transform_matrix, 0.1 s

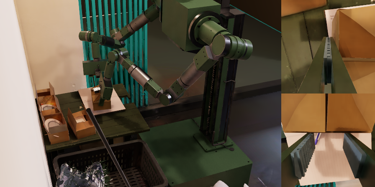R 479 -255 90, 3 20 -98, 98 -18 -1, 40. L 512 -88 87, 23 -11 -97, -16 -98 8, 0. Base. Camera 890 1503 1128, -30 -80 -52, -94 35 0
right matrix: 0.174 0.984 0.028 0.479 0.964 -0.176 0.197 -0.255 0.199 -0.007 -0.980 0.090; gripper: 0.040
left matrix: 0.961 -0.159 0.228 0.512 -0.136 -0.984 -0.115 -0.088 0.242 0.079 -0.967 0.087; gripper: 0.000
base: 0.000 0.000 0.000

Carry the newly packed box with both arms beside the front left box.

right matrix: 0.128 0.992 0.017 0.514 0.972 -0.129 0.198 -0.276 0.199 -0.009 -0.980 0.090
left matrix: 0.965 -0.111 0.238 0.539 -0.087 -0.990 -0.108 -0.108 0.248 0.084 -0.965 0.087
